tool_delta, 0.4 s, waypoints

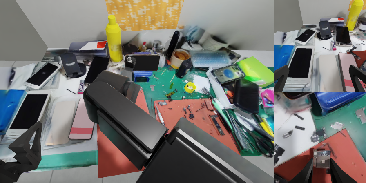R -14 381 221, 15 90 41, 95 -1 -32, 26. L -250 274 62, -8 35 93, 100 0 8, 99. Camera 422, 6 85 52, 100 -7 0

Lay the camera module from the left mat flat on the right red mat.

R500651472527505450494
